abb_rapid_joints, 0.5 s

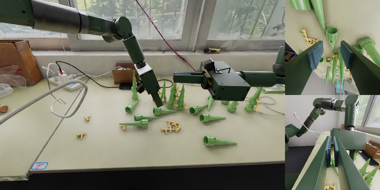R joints 28 45 -23 -108 31 -28 74, 488 -102 198, 7 100 -1, 100 -7 2, 6. L joints -44 95 45 -68 6 -63 41, 557 -54 62, -8 -40 -91, 97 17 -16, 37. Torso joints 371. Base. Head 0 34. Camera 131 -2 377, 83 1 -56, 1 -100 -1
T_ROB_R: MoveAbsJ [28.4,44.8,-22.8,-108.5,31.2,-28.4,73.7], vmax, fine, tool0;
T_ROB_R: g_MoveTo 5.7;
T_ROB_L: MoveAbsJ [-44.2,94.6,45.0,-68.4,6.4,-63.4,41.5], vmax, fine, tool0;
T_ROB_L: g_MoveTo 36.9;
Set_torso [371.0];
Set_base [0.0,0.0,0.0];
Set_head [0.0,34.5];

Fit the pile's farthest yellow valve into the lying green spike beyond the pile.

T_ROB_R: g_MoveTo 2.5;
T_ROB_L: MoveAbsJ [-43.7,94.2,45.0,-71.1,7.0,-60.5,41.5], vmax, fine, tool0;
T_ROB_L: g_MoveTo 36.3;
